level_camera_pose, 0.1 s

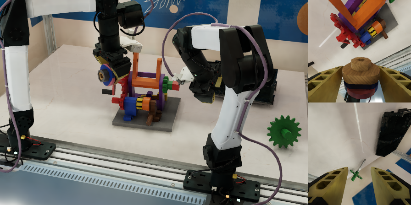R 184 611 1062, 44 83 33, 39 -51 77, 48. L -126 560 1103, 2 99 15, 63 10 -77, 68. Camera 756, 0 52 85, 100 0 0
R546653516544583533539449577048 L468640526502599515563510423068

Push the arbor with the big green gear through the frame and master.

R549657515530591528549459577049 L472638527501596527553522418027
